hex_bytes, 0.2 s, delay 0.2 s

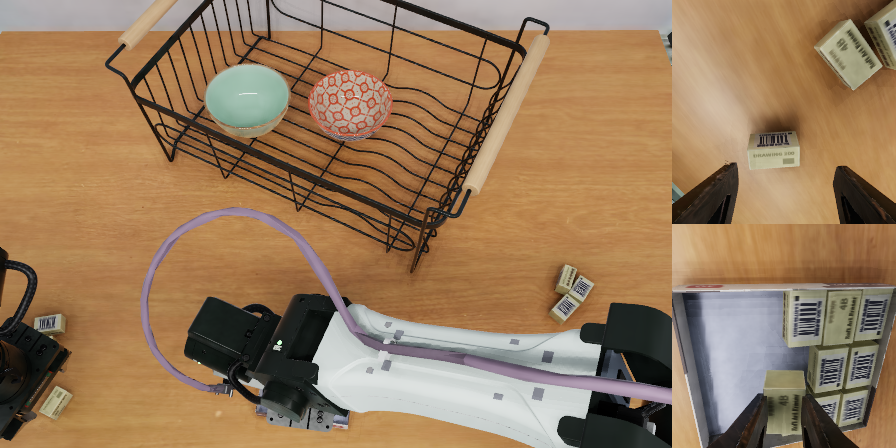R -30 676 185, -1 97 26, 13 -26 96, 19. L -327 670 167, -2 99 10, 46 -8 89, 52. Camera 721, 0 87 49, 100 0 0

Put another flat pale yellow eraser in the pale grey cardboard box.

7FB8077FE7F87FD804DDD7FB8027FF800800800703
